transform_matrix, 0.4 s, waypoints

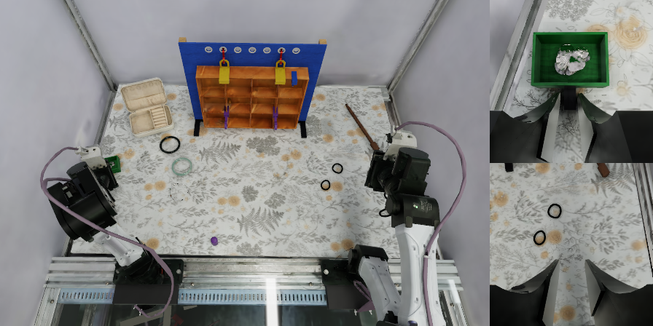R 226 -336 224, 79 -11 -60, -14 -99 -1, 30. L 320 499 20, 82 24 -53, 27 -96 -1, 22. Camera -176 25 981, 50 0 -87, 0 -100 0
right matrix: 0.590 -0.142 0.795 0.226 -0.093 -0.990 -0.108 -0.336 0.802 -0.010 -0.597 0.224; gripper: 0.030
left matrix: 0.508 0.274 0.817 0.320 0.139 -0.962 0.237 0.499 0.850 -0.007 -0.526 0.020; gripper: 0.022

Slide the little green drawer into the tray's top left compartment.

right matrix: 0.587 -0.142 0.797 0.227 -0.092 -0.990 -0.109 -0.336 0.805 -0.010 -0.594 0.224
left matrix: 0.493 0.285 0.822 0.323 0.150 -0.958 0.243 0.501 0.857 0.003 -0.516 0.022; gripper: 0.021
